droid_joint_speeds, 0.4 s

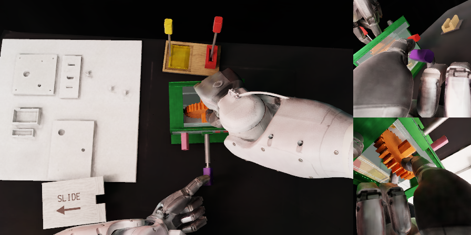R joints 120 -15 -49 95 -57 -6 -29, 475 -20 136, 0 -1 -100, -98 -18 0, 14, tips -40 -86 194, -37 -105 193, -20 -78 101, 0 -78 92, 18 -85 81. L joints 53 -49 -15 113 33 -17 23, 311 -24 88, 51 -82 24, 0 -28 -96, 33, tips -50 77 196, -47 119 196, -20 76 99, 0 77 93, 18 84 83. Camera 248 51 965, 24 0 -97, 0 -100 0

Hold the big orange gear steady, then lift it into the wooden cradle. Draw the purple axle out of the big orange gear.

[0.40, 0.00, -0.05, 0.15, 0.26, 0.10, 0.11, 0.98, 0.000, 0.000, 0.000, 0.000, 0.000, 0.000, 0.000, 0.000, 0.000, 0.000, 0.000, 0.000, 0.000, 0.000, 0.000, -0.05, -0.13, 0.06, 0.04, -0.08, 0.05, -0.08, 0.60, -0.001, -0.002, 0.001, -0.001, 0.002, 0.001, 0.000, 0.000, 0.000, 0.000, 0.000, 0.000, 0.000, 0.000, 0.000]
